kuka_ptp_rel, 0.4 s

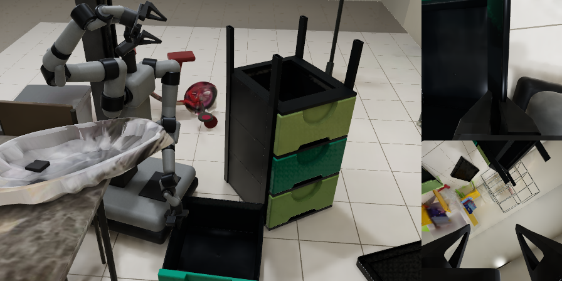R joints -85 108 -14 -103 16 -65 -52, 266 -226 1106, 82 42 -40, -17 84 52, 89. L joints 6 -18 -61 -50 -33 46 -15, 279 -218 153, 17 -29 -94, -97 -21 -11, 4. Camera 901 -1440 1589, -29 77 -56, 94 35 0

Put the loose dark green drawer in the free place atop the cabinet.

L: PTP_REL {A1 -0.68, A2 1.70, A3 -2.23, A4 -5.27, A5 1.40, A6 3.54, A7 -0.06}
L: GRIP(0.0)
